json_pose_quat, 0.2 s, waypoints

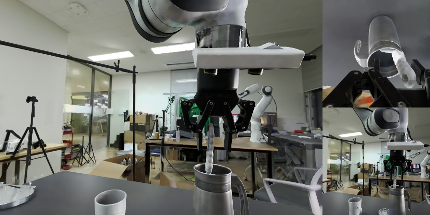R 522 -244 291, 20 8 -98, -36 93 1, 53. Camera 191 -277 344, 91 42 8, 42 -91 1
{"arm": {"position": [0.522, -0.244, 0.291], "rotation": [0.105, -0.179, 0.978, 0.024], "gripper": 0.053}}

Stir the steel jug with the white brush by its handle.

{"arm": {"position": [0.519, -0.239, 0.286], "rotation": [0.108, -0.180, 0.977, 0.025]}}
